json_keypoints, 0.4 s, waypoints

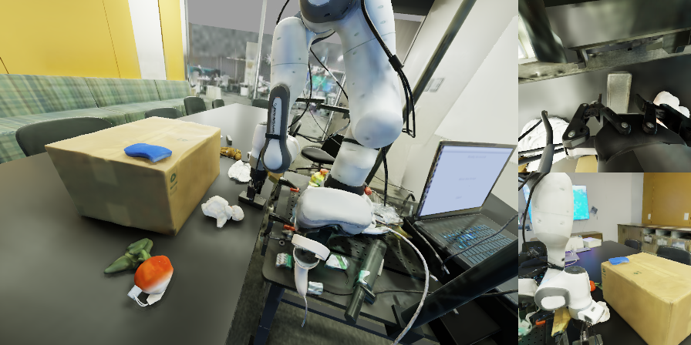R 313 -33 36, 1 -1 -100, 13 99 -1, 76. Camera 194 565 512, 17 -86 -49, -95 -27 15
{"arm": {"points": [312.5, -32.0, 156.4, 307.0, -80.4, 36.8, 319.4, 14.4, 36.1]}}

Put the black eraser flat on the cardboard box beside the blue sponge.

{"arm": {"points": [318.4, -32.8, 139.2, 312.2, -81.2, 19.5, 324.7, 14.1, 18.9]}}
